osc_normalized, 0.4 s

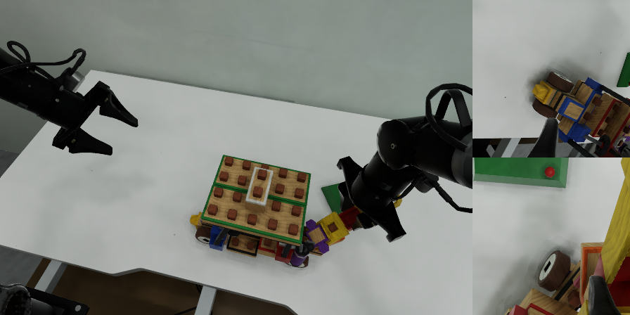R 272 -182 163, -1 0 -100, -85 -53 1, 32. L 312 262 225, 19 -62 -76, 47 -63 62, 73. Camera 21 -22 643, 56 12 -82, 21 -98 0

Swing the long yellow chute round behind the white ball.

[-0.051, -0.018, 0.002, -0.005, 0.001, -0.369, 0.42, 0.000, 0.000, 0.000, 0.000, 0.000, 0.000, -0.47]
